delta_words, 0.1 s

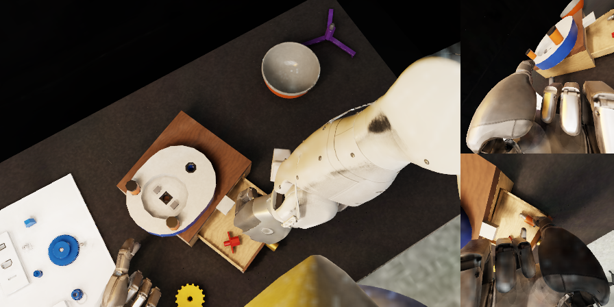R 66 897 163, -3 90 44, 81 -24 54, 27, tips -43 -76 195, -40 -112 198, -22 -78 99, -2 -81 93, 16 -87 81. L -170 848 86, 36 0 93, -2 100 1, 54, tips -49 65 193, -48 132 199, -20 79 100, 0 81 94, 18 85 83. Camera 955, 0 95 30, 100 0 0

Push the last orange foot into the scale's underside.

R close 1t500500500i500500500m500500500l500500500 L right 2 down 3 away 1 tipaway 0 open 2t500500500i500499500
